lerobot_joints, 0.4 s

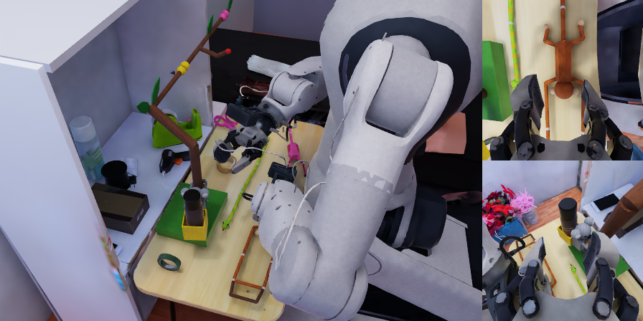R joints -76 -57 27 -120 -61 8 34, 310 114 250, 45 80 -40, 86 -50 -4, 56. L joints 77 -41 -13 -109 84 -15 -25, 199 79 61, 15 -55 -82, -98 0 -19, 56. Camera 53 802 957, 22 -69 -69, -95 -30 0
{"right_j1.pos": -75.9, "right_j2.pos": -57.2, "right_j3.pos": 27.4, "right_j4.pos": -119.6, "right_j5.pos": -61.2, "right_j6.pos": 8.1, "right_j7.pos": 33.5, "right_grip.pos": 45, "left_j1.pos": 76.8, "left_j2.pos": -41.0, "left_j3.pos": -13.4, "left_j4.pos": -109.3, "left_j5.pos": 84.3, "left_j6.pos": -15.0, "left_j7.pos": -24.9, "left_grip.pos": 44}

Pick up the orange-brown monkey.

{"right_j1.pos": -75.9, "right_j2.pos": -57.2, "right_j3.pos": 27.5, "right_j4.pos": -119.7, "right_j5.pos": -61.1, "right_j6.pos": 8.1, "right_j7.pos": 33.5, "right_grip.pos": 45, "left_j1.pos": 76.0, "left_j2.pos": -45.8, "left_j3.pos": -12.9, "left_j4.pos": -103.8, "left_j5.pos": 83.6, "left_j6.pos": -16.3, "left_j7.pos": -25.1, "left_grip.pos": 44}
